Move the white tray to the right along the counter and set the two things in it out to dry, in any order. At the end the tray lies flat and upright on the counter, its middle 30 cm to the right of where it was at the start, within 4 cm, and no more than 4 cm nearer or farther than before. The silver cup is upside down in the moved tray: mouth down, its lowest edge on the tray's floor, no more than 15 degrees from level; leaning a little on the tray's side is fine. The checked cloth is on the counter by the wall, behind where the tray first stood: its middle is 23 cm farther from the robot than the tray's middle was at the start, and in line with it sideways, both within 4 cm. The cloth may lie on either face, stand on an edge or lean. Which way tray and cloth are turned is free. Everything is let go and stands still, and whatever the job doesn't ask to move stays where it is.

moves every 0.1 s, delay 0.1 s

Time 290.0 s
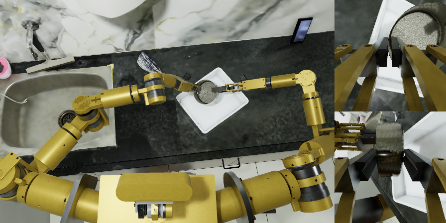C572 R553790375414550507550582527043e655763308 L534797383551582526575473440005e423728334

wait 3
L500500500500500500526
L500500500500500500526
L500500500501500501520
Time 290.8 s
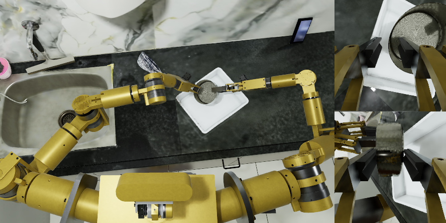C572 R553790375414550507550582527043e655763308 L534797383550582527575473440029e423728334

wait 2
L497495498
L494490497
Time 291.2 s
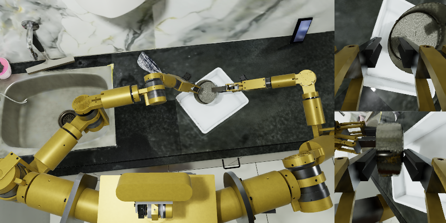C572 R553790375414550507550582527043e655763308 L533796382550582527575474440029e423728334

L485481495
L477474493
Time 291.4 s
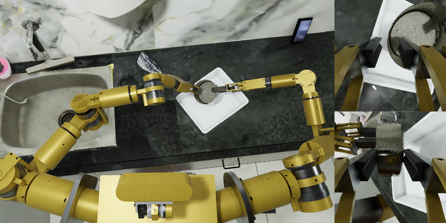C572 R553790375414550507550582527043e655763308 L530793381550583527576474440029e420727336

R500500500503499499490 L462479497e457495522
R500500500506497499490 L450486499e446501522
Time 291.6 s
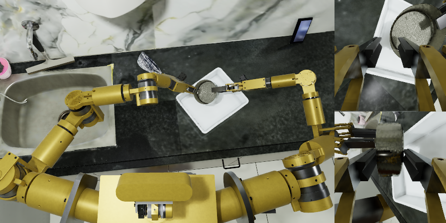C572 R552790375414550507550582529043e655763307 L524787379551582527575473440029e412726340

R500500500513493498490 L447490503
R499500500519491497490 L454492502
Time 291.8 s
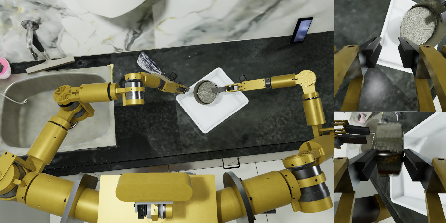C572 R553790375414551508549578539043e655763307 L513785379550582527575474439029e402727344

R499501500527487496490 L469495502
R500502499534483494490 L481498502
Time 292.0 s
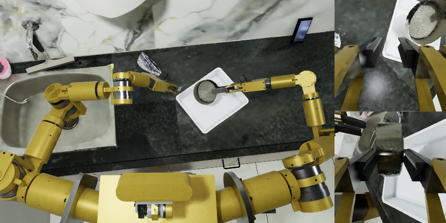C572 R552790375415551510546566560043e655764306 L505784380550582528575475439029e396727345

R500502499538480493490 L491500501
R499503499541478492490 L497500501
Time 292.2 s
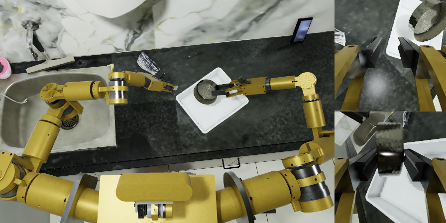C572 R552790375415552512537541583043e655764305 L504783379550582528575475439029e394728345

R499504500542479492490
R499505499541479492490e495513487
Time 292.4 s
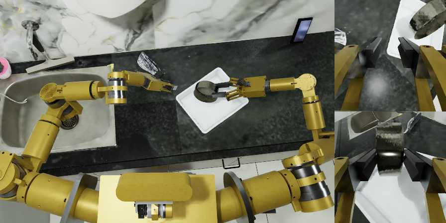C572 R552791376416552516523508597043e655766303 L503783380550582528575475439029e393728345

R499507498540479492490e493514487
R498507499540479492490
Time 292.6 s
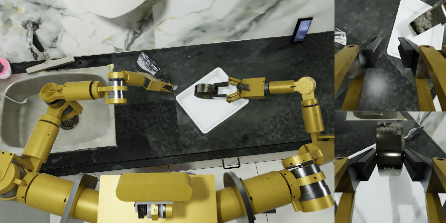C572 R552792375416552519506475597043e654769300 L503783380550582528575475439029e393728345

R499512498539480490490
R500515498539480489490
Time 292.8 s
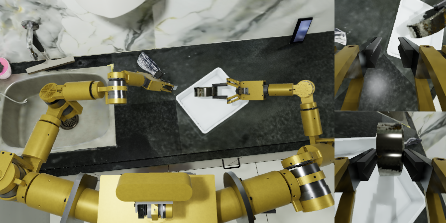C572 R552794375417552522488446583043e653771297 L503783380550582528575475439029e393728345

R500516498537480489490
R499516498536482490490
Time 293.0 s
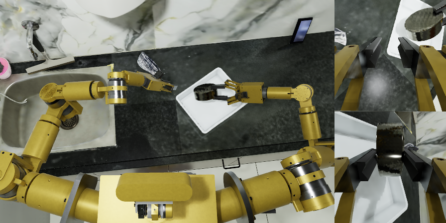C572 R552797375418551524471425560043e652773294 L503783380550582528575475439029e393728345

R499515499529485492490e492512483
R499516497522488493490
